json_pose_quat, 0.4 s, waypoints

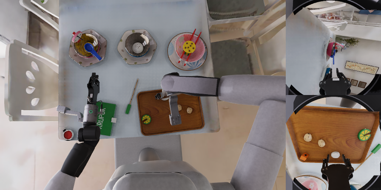R 341 -90 27, 1 1 -100, -10 99 1, 56. L 441 229 99, 98 -9 -16, 17 14 98, 18. Camera 201 25 1012, 15 -1 -99, -6 -100 0
{"right": {"position": [0.341, -0.090, 0.027], "rotation": [0.003, -0.050, 0.999, 0.003], "gripper": 0.056}, "left": {"position": [0.441, 0.229, 0.099], "rotation": [0.511, 0.523, 0.554, 0.397], "gripper": 0.018}}

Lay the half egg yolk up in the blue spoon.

{"right": {"position": [0.340, -0.091, 0.018], "rotation": [-0.001, -0.047, 0.999, 0.001], "gripper": 0.015}, "left": {"rotation": [0.511, 0.523, 0.555, 0.396], "gripper": 0.019}}
